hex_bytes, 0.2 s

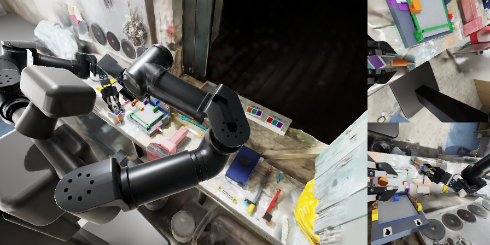R -206 527 586, -30 72 62, 63 -34 70, 16. L -364 774 729, 28 77 -57, -90 1 -43, 23. Camera 824, 0 77 64, 100 0 0

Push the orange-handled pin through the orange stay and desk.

800800800800800800FFF8017FE8627FC80D7F9B91
